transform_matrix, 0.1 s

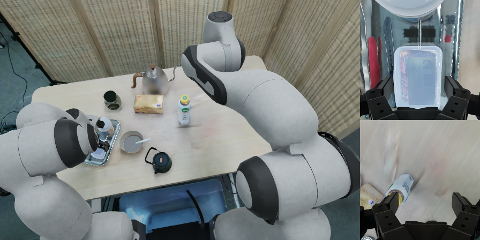R 523 -166 335, 0 0 -100, -81 -59 0, 70. L 400 363 40, 0 0 -100, -26 -97 0, 68. Camera -41 -26 1096, 48 -2 -88, -6 -100 -1
right matrix: 0.590 -0.808 0.003 0.523 -0.808 -0.590 0.000 -0.166 0.002 -0.002 -1.000 0.335; gripper: 0.070
left matrix: 0.966 -0.260 0.001 0.400 -0.260 -0.966 -0.001 0.363 0.002 0.000 -1.000 0.040; gripper: 0.068

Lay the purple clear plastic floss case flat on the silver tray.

left matrix: 0.966 -0.260 -0.001 0.400 -0.260 -0.966 -0.001 0.363 -0.001 0.001 -1.000 0.051
